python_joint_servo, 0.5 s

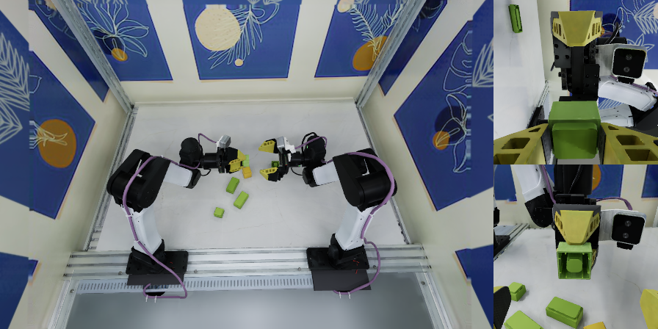R joints 15 108 38 67 -75 0, 311 -55 163, 1 100 -1, 100 -2 -2, 91. L joints -22 112 44 68 69 -90, 311 6 162, -2 -100 -1, 2 -1 100, 31. Camera -113 -5 851, 51 0 -86, -2 -100 -1
right.servo_j([0.258, 1.878, 0.671, 1.177, -1.310, -0.006])
right.gripper.move(0.091)
left.servo_j([-0.383, 1.952, 0.760, 1.188, 1.205, -1.579])
left.gripper.move(0.031)

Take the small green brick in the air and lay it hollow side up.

right.servo_j([0.335, 1.897, 0.693, 1.236, -1.209, -0.002])
right.gripper.move(0.062)
left.servo_j([-0.383, 1.952, 0.760, 1.189, 1.205, -1.578])
left.gripper.move(0.020)
